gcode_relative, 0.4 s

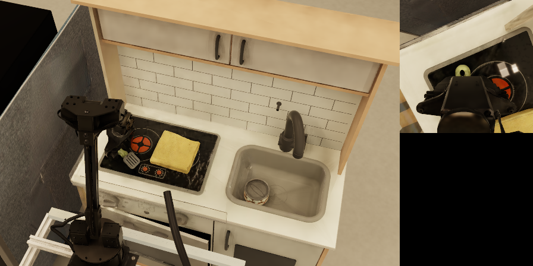R 287 104 24, 8 19 -98, 94 -34 1, 42. Camera -333 -337 1066, 56 20 -80, 34 -94 0

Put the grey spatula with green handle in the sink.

G91 G1 X-0.2 Y-0.4 Z-2.9 A-0.3 B-0.1 C0.4 S0.0
